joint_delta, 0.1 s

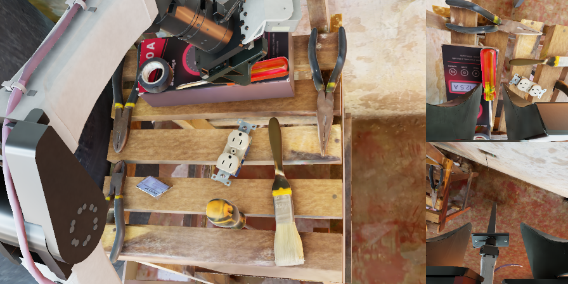R joints -10 86 110 -88 -5 -9, 271 -349 315, 44 0 -90, -1 -100 -1, 87. L joints -30 119 100 -64 28 69, 332 56 100, -15 -47 -87, -98 21 6, 35. Camera 6 12 685, 37 19 -91, -25 -92 -29

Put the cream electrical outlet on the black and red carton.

L499443482524486419499
